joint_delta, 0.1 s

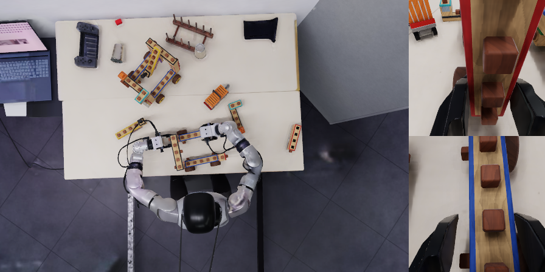R joints -72 -38 66 31 36 6 62, 316 -20 54, -9 71 -70, 99 12 0, 52. L joints -53 61 -73 36 -71 -30 -68, 301 110 77, 13 -95 -27, -99 -14 0, 31. Camera 240 -24 1505, 5 -1 -100, -9 -100 0

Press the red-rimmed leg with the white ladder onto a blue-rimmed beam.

R497490497494505501508501 L499495500503500499494469
